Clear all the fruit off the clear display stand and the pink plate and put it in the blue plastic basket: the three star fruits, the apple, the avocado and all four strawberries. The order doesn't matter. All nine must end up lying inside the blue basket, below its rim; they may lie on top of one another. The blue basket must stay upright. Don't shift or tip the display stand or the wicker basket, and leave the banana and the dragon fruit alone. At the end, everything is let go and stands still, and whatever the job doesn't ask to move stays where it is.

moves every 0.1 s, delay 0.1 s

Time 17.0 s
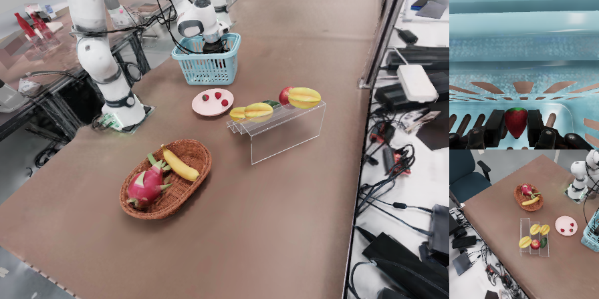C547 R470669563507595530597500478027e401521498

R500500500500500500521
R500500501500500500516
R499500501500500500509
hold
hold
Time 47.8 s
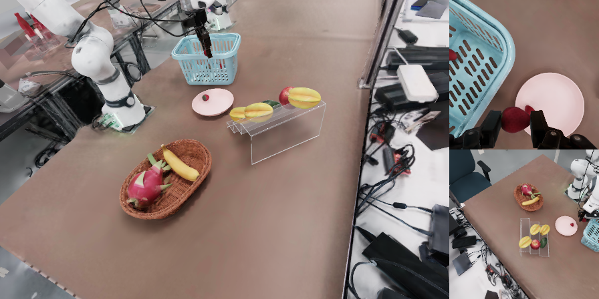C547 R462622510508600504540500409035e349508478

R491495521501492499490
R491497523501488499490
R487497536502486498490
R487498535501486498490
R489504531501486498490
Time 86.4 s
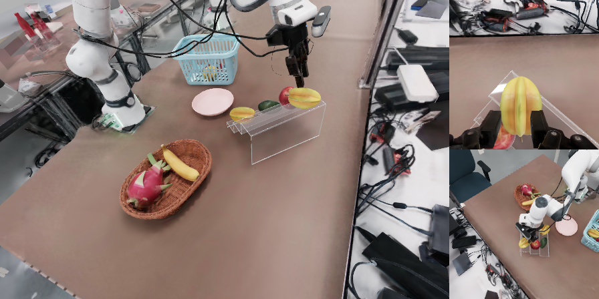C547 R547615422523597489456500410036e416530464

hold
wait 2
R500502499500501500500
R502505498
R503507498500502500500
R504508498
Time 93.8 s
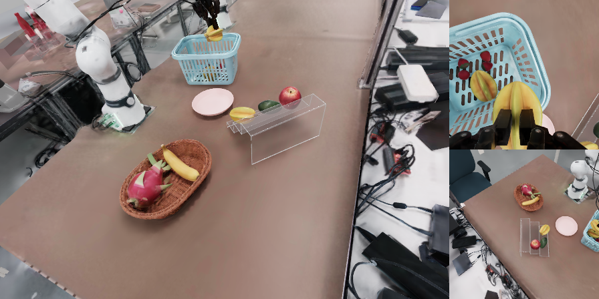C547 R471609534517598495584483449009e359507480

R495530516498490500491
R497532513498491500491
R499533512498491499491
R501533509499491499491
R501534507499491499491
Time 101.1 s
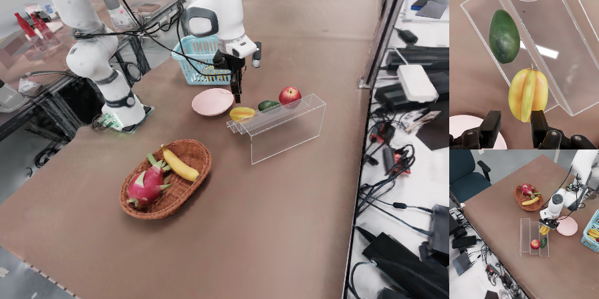C547 R493642448500600500488500401036e391513469

R502507492
R502507493
R502505495
R502505495500501500500
R502505493
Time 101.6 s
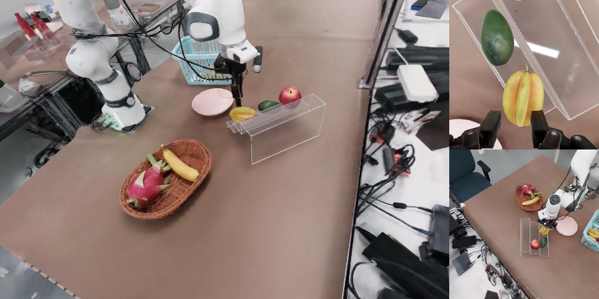C547 R494645445500600501486501401036e393514468

R502504495
R502502499
hold
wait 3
R501503499500503500500
R502506498500506500500
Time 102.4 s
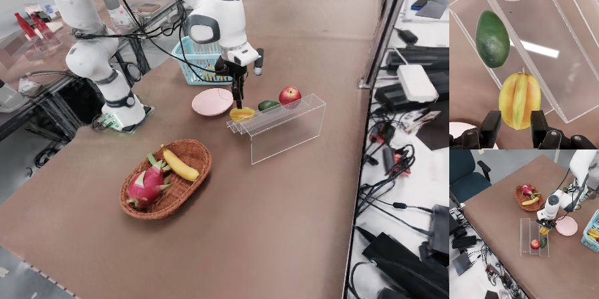C547 R494646444500600501484501401036e395515468

R502508498500507500500
R503508499500507500500
R502506499499506500500
R502506499499503500500
R500507499
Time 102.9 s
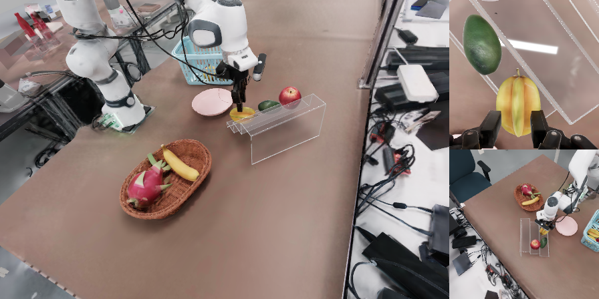C547 R495650443500600500473500404036e397516468

R500507499
R500507499500501500500
R500507499
R500508499500502500500
R500508500
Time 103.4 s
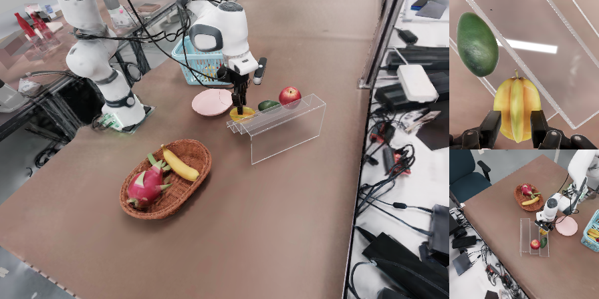C547 R495653443500600500472500404036e399517467

R500507500
R500504500
hold
hold
hold
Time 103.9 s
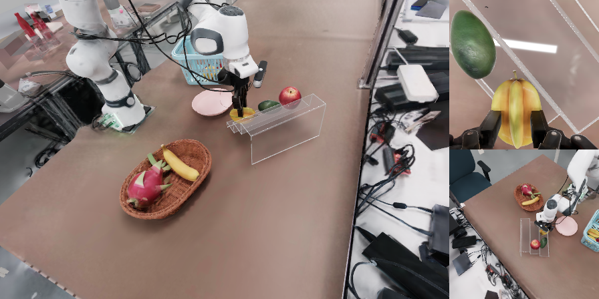C547 R495655443500600500471500404036e401518467

R500499500500500500464
R500499500500500500464
R500498500500500500466
R499498500500500500472
R499499500500500500479
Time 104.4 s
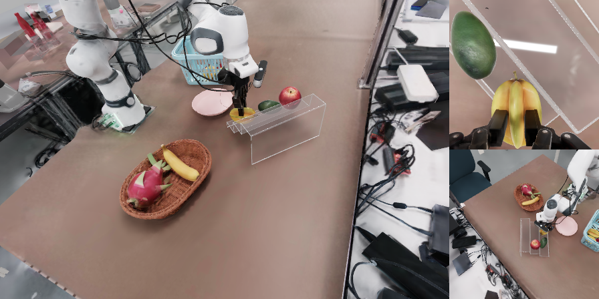C547 R495655443500600500471500404015e400518467

R499500500500500500485
R499500500500500500488
R500500500500500500489
R500500500500500500489
R499485502500499500490
R498470504500498500490
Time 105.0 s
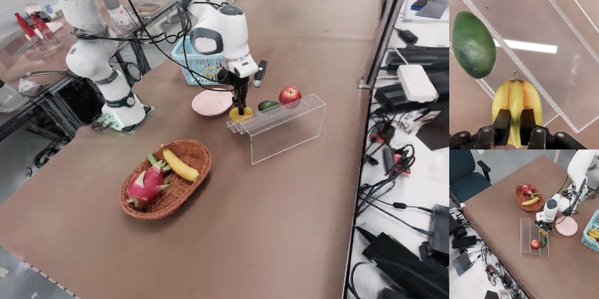C547 R495654443500600500471500404010e398516468

R493457516501494500490
R489457525501490501490
R487467532501489501490
R488473531501490501490
R487479530501490501490
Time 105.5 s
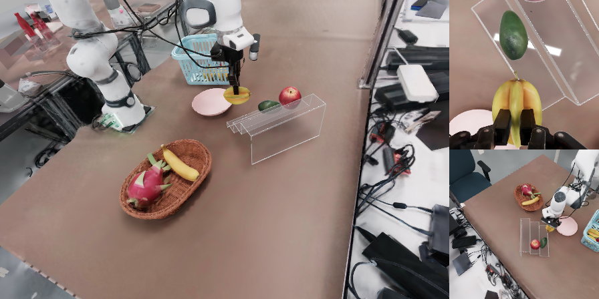C547 R491634456499600502487502401010e385511471

R487480531502490501490
R488481531502490500490
R488483530501490500490
R492491518500494500490
R492492519501494501490
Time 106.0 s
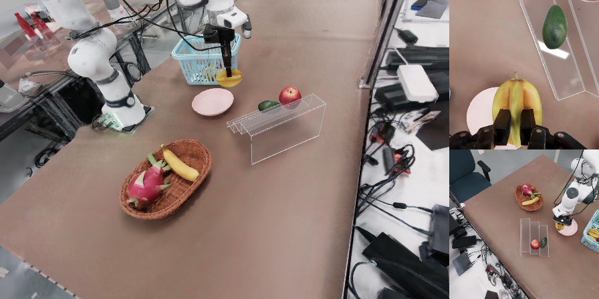C547 R485625471498600504504504400010e375508474

R491489523501492501490
R492489521501494501490
R492489522501493500490
R490492521501491501490
R493493520501494501490
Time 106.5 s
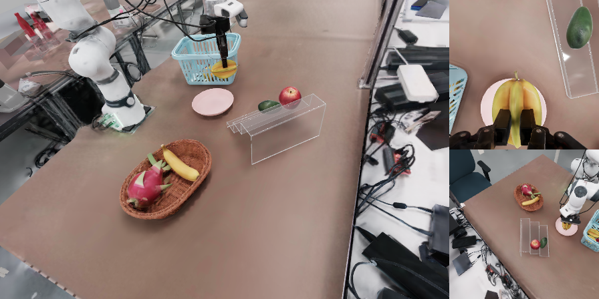C547 R481621481496600506519506402010e371508475

R492490522501493501490
R491490522501490501490
R493492520501494501490
R492490521501494501490
R490491521501490501490
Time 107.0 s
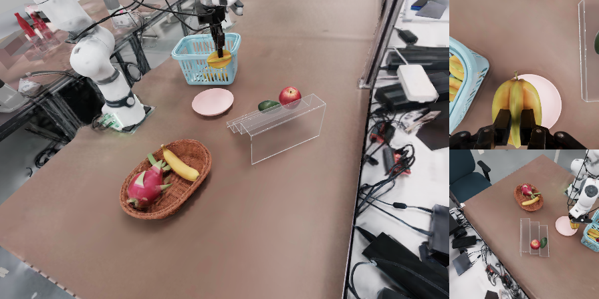C547 R476616492494600507531508405010e367507477

R493492520501493501490
R492490522500494501490
R491491522501491501490
R494492520501493501490
R492491521501493501490
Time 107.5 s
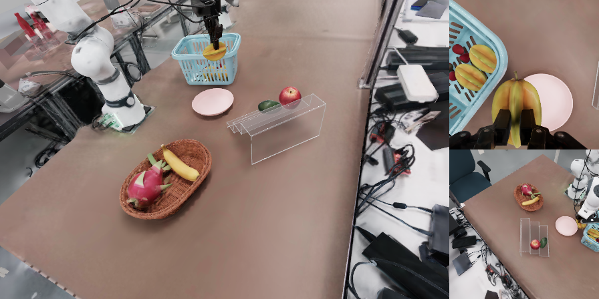C547 R472612505492599507545510411010e365507477

R491491521501490502490
R493493520500493501490
R493492521500494501490
R491493521501491501490
R487492532501488501490
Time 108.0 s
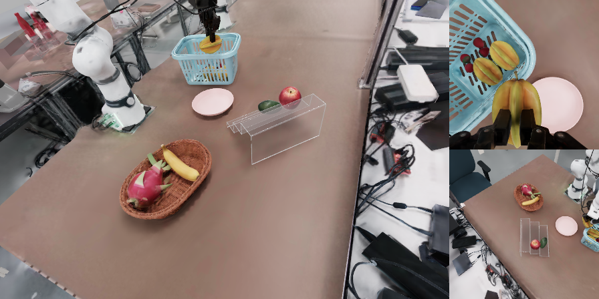C547 R467608515488599507558512420010e363507478

R486494534500489501490
R485499529500489502490
R486501529501489502490
R486506529501490502490
R486509528500490502490
